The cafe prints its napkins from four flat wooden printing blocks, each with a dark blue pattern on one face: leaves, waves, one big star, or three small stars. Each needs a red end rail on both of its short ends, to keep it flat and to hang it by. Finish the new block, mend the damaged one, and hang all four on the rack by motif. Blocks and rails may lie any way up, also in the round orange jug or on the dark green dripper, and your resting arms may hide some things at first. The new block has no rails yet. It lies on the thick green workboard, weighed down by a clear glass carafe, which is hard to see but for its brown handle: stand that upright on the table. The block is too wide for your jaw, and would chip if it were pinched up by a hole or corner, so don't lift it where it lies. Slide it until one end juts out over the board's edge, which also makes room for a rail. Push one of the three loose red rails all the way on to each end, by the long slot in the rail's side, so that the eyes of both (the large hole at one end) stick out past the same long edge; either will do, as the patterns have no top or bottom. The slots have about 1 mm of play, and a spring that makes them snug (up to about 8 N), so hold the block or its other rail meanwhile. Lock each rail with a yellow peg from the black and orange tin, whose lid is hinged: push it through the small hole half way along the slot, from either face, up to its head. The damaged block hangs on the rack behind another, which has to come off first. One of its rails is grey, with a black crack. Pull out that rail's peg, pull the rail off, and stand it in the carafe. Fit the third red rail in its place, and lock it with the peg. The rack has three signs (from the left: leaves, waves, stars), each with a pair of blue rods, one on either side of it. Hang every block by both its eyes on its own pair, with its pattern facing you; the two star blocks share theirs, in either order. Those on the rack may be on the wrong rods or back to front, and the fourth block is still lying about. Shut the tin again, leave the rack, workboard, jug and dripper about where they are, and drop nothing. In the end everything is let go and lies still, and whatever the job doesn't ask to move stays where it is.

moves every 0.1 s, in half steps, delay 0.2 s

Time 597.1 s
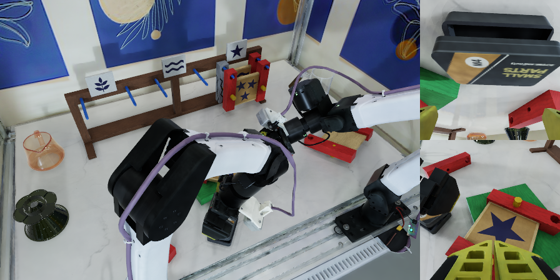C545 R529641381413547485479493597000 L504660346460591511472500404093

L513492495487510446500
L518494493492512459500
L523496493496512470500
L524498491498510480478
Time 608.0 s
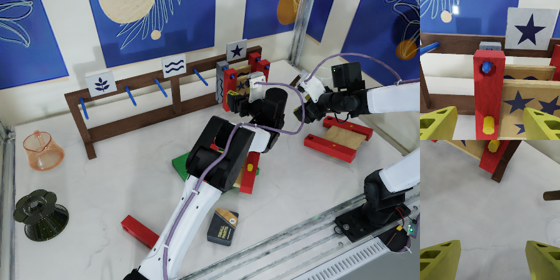C545 R573647439459560568563465569056 L525637447454500589589498546057

L488514527495506507500
L491514525493506506500
L493512525493506506500
L493508525493506506500
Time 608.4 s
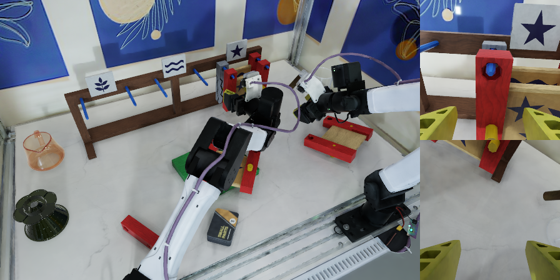C545 R573647439459560568563465569056 L522638450452500588588497548057

L490510528492506508500
L490512524492506508500
L494516519490506507500
L498516514490508507500
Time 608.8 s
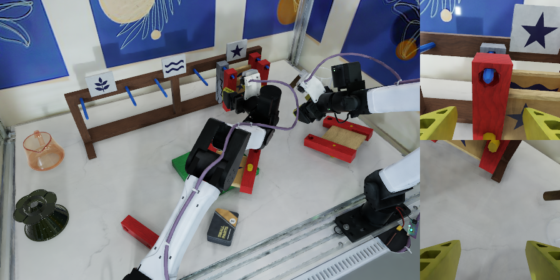C545 R573647439459560568563465569056 L521638452452499588588496548057

L500512511490508507500
L500510511492506508500
L500510511492506508500
L499510508493504506500
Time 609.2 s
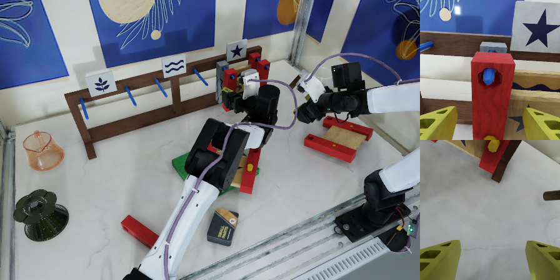C545 R573647439459560568563465569056 L521638453453500588588497547057

L498506505494504504500
L498504504
hold
hold
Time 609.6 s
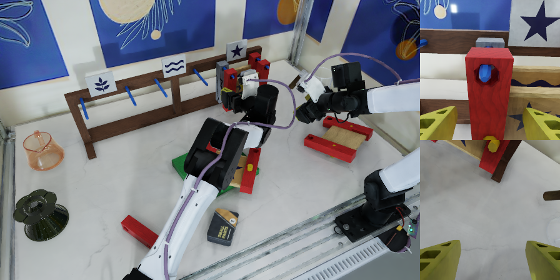C545 R573647439459560568563465569056 L521640454455501589589500545057

L501496498
L499496497
L499496497
L499496497
L499496497
L499496497
L499496497
L499496497
L499496497
L501494498
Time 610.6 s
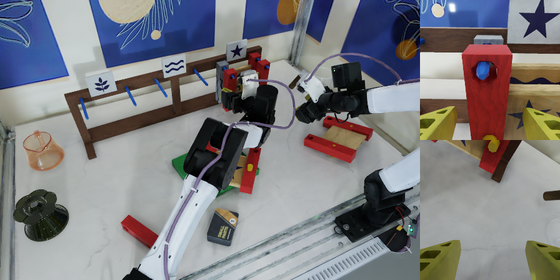C545 R573647439459560568563465569056 L521640454455502589589501545057

L500492500
L500490500
L500490500
L500490500
L500490500
L500490500503498499460
L500490500503500499460
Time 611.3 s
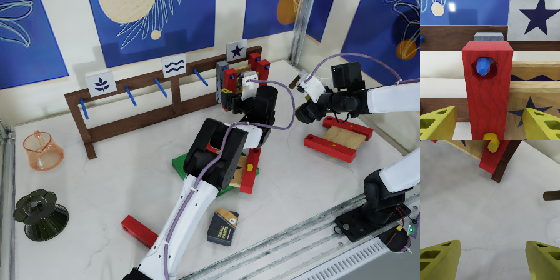C545 R573647439459560568563465569056 L521641454455502589589501545057

L500490500503500499463
L504492502503500499469
L504492502503500499469
L504492502503500499469
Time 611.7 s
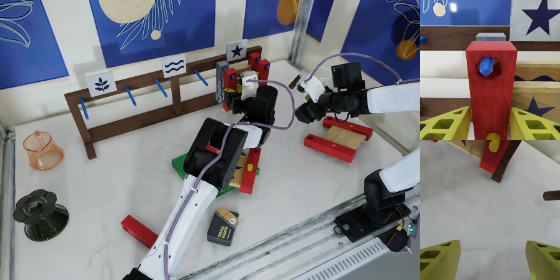C545 R573647439459560568563465569056 L520641454454502589589501546033

L502492501
L502492501
L502492501
L502492501
L500494500
L499494502
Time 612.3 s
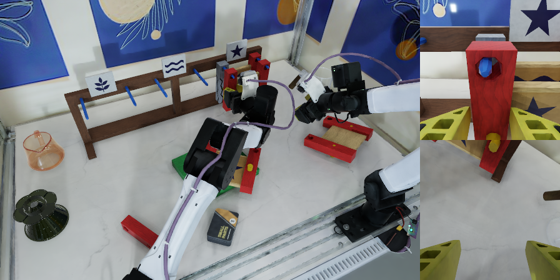C545 R573647439459560568563465569056 L520641454454502589589502546033

L499494502
L500496500
hold
hold
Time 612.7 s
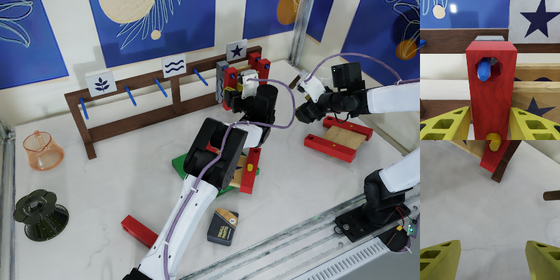C545 R573647439459560568563465569056 L520640454454502589589502546033

hold
L499500497
L501502494
L502502490
L501502487
L506502476
L511500465
L517494457
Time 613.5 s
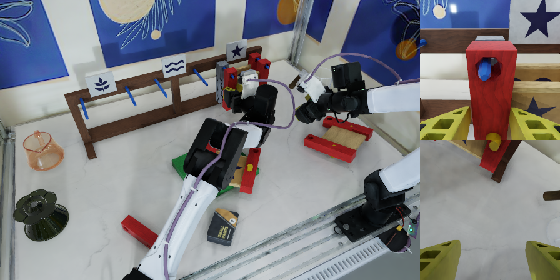C545 R573647439459560568563465569056 L520640454454502589589502546033

L522494451
L525494448
L528494447
L526490441
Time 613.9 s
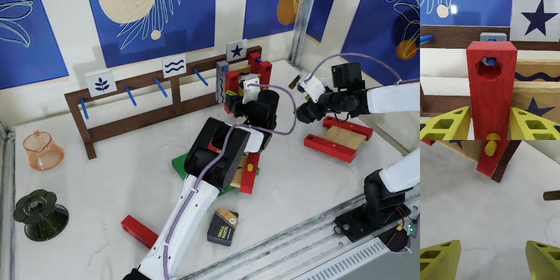C545 R573647439459560568563465569056 L522641450455500589589500545033

L523486438
L508470432
L490442432
L457408438507496494490
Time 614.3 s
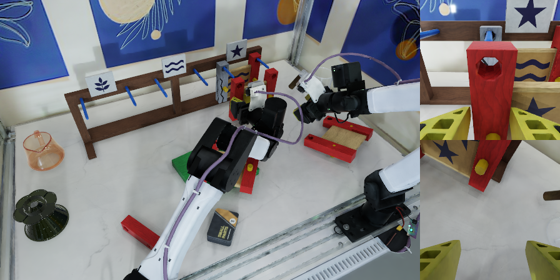C545 R573647439459560568563465569056 L526644442456502590590503544033

L435386443513496490490
L425388447513496490490
R478504515501506507500 L413406453513496490490
R457510529501514513500 L409426458510496491490
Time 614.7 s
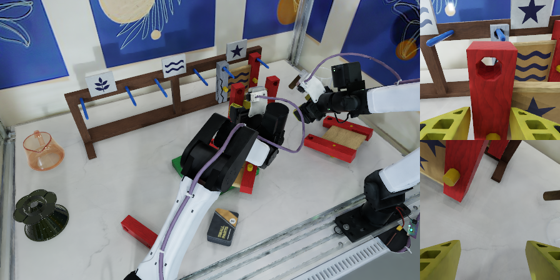C545 R573647439459560568563465569056 L523639433457505590590507543033

R439512545502520520500 L409442458510498493490
R453494543506518520500 L439452469509502495490
R452482545511524525500 L442454468510504493490
R446480544514526528500 L439454465510506493490
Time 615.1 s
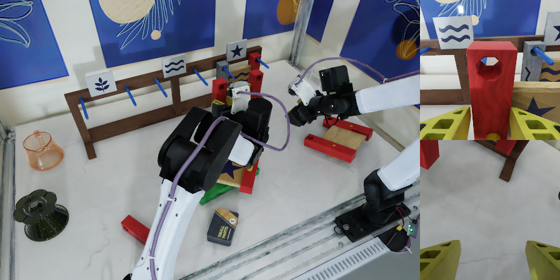C545 R567653441460563567565469569056 L509633426453504588588506547033

R429490543512526532500 L425454456510506493490
R450488535509522528500 L440452467512504492490
R452482534512524532500 L439450469514504493490
R444476532513526534500 L439456465512506492490
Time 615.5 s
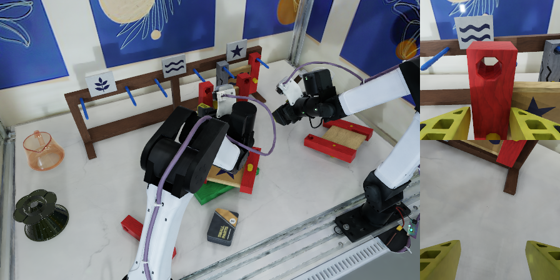C545 R559655445460559571573473563056 L499632421453505588588507547033

R425482531514526537500 L427462453509506495490
R444482523511520531500 L441460465511504494490
R446470524512520532500 L443466466513504495490
R440460526515520535500 L444478463513508495490
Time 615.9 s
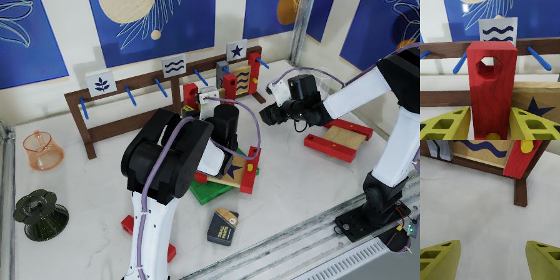C545 R549657447461553575580479557056 L488630416452505588588507547033

R420460524516518538500 L431490452509508495490
R441468516513514530500 L444482464511506496490
R448460514512514527500 L449480467513506495490
R449448517515514526500 L454488465516508494490
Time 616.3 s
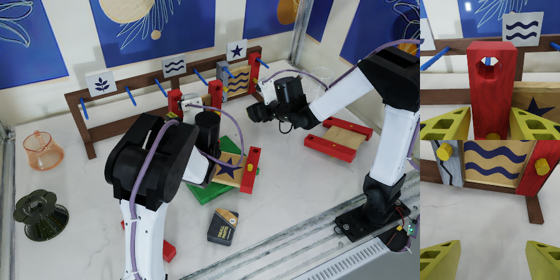C545 R539655449459545579585486551056 L478633411452506588588507547033

R436442516517510527500 L449498456513508495490
R447454512512508523500 L453492462513506495490
R459462508509508519500 L476474476516506494490
R468464508508508517500 L499460488518508495490
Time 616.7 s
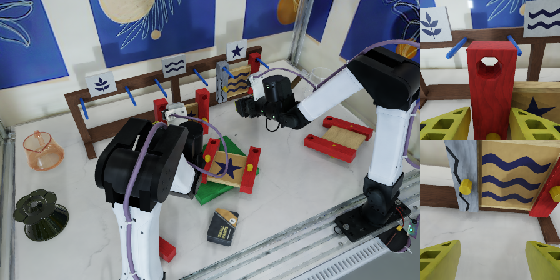C545 R530649451458537583587491548056 L469637406452507588588507547033

R470468504509506515500 L506456492519508495490
R471470502507504514500 L504460491518506495490
R475476502505504513500 L502464490515504496490
R480478502505504513500 L501470487512504497490
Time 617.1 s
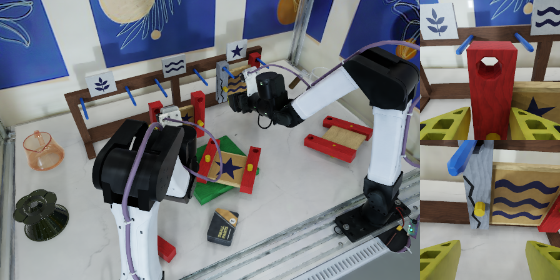C545 R525645452457532585588493547056 L467637405453506588588506546033

R482482501504504511500 L500474489511502496490
R482484501504504511500 L501480494508502497490
R480482502504504511500 L499490497
R480484500504504511500
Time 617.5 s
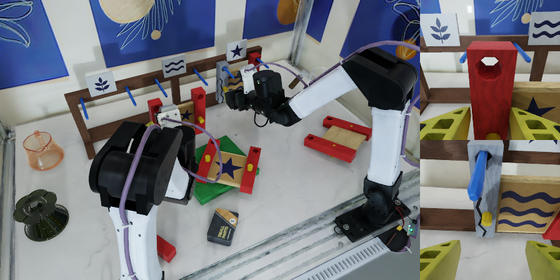C545 R522642452457529585588494547056 L467634404454502589589503545033

R487488501502504510500 L498506499
R492494499502504510500 L498506499
R496496500501504507500 L497504501
R496496500501502507500 L497504501
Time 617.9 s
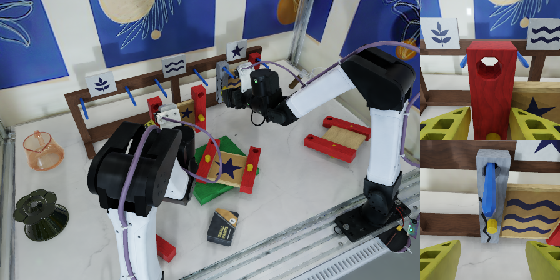C545 R520640452456527586588494547056 L467633404455501589589501545033

R494496499501502507500 L498504499
R494496499501502507500
R494496499501502507500 L500504500
R496494500501502507500
R497494501
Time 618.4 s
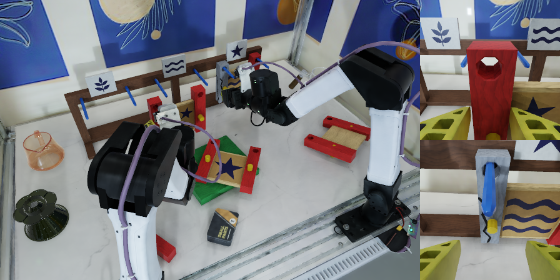C545 R520641452457527586589495546056 L467633404455501589589501545033

R499494502
hold
hold
hold
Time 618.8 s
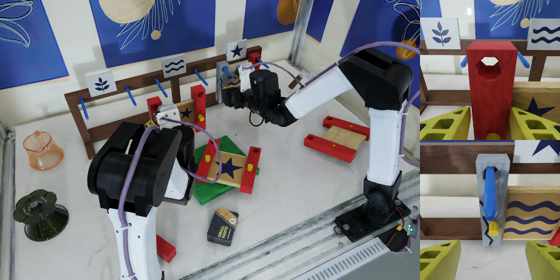C545 R519640453457525587589498545056 L467633404455501589589501545033

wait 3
R489510519
R480518535
R482518536
R487518534
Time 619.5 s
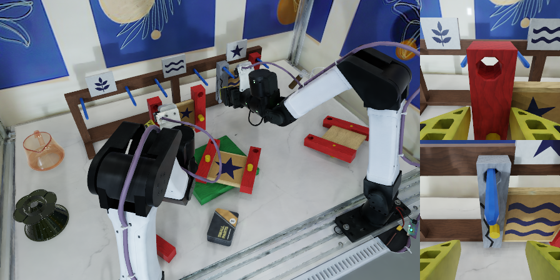C545 R518640454457525587589498545056 L467633404455501589589501545033

R491512531
R492510534
R495512531
R498512525
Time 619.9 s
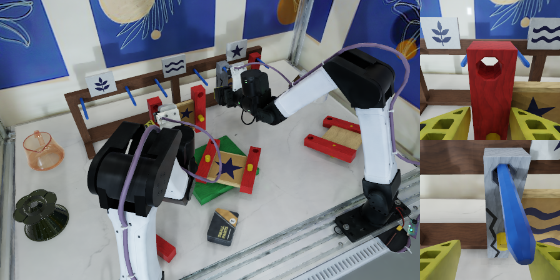C545 R514643458457525587589498545056 L467633404455501589589501545033

R497510523
R497510521499494497500
R497510521499494497500
R496512520499494497500
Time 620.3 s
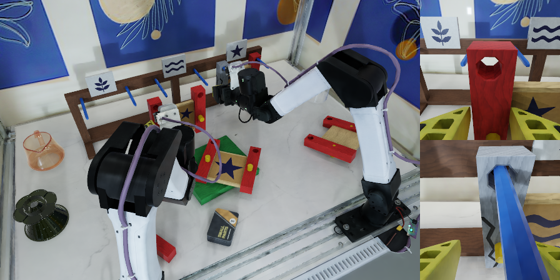C545 R513644462458524588590498544056 L467633404455502589589501545033

R497512516500494496500
R500512511498494495500
R501510507498494495500
R502508505500494496500
